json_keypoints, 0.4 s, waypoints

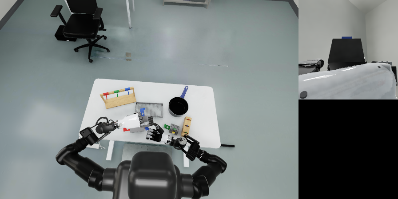R 316 17 239, 67 49 56, 3 74 -67, 82, tips -50 85 194, -51 196 179, -63 128 153, -84 130 144, -104 131 134. L 325 45 275, 11 -68 -73, -3 -74 68, 69, tips 39 107 194, 39 197 189, 56 130 159, 76 134 150, 96 137 141. Camera 67 10 1147, 43 2 -90, 7 -100 2
{"right": {"points": [236.3, -41.0, 171.8, 314.8, -20.3, 273.8, 317.9, 55.1, 205.1], "thumb": [-50.4, 84.6, 193.9], "index": [-51.0, 195.8, 179.1], "middle": [-63.5, 128.2, 152.5], "ring": [-83.9, 130.4, 144.1], "little": [-103.5, 130.9, 133.8]}, "left": {"points": [311.6, 126.2, 362.7, 323.6, 12.2, 305.4, 326.4, 77.9, 245.0], "thumb": [38.6, 107.0, 194.2], "index": [39.0, 196.9, 188.5], "middle": [55.6, 130.4, 158.9], "ring": [75.6, 134.4, 150.0], "little": [95.5, 137.3, 140.7]}}

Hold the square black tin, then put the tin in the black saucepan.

{"right": {"points": [241.5, -38.0, 175.2, 321.1, 6.9, 254.8, 322.4, 32.1, 232.1], "thumb": [-52.2, 96.7, 196.2], "index": [-53.6, 187.7, 183.7]}, "left": {"points": [311.5, 126.2, 362.6, 324.3, 28.4, 290.6, 325.8, 61.9, 259.7], "thumb": [38.6, 106.7, 194.2], "index": [39.0, 197.0, 188.5]}}
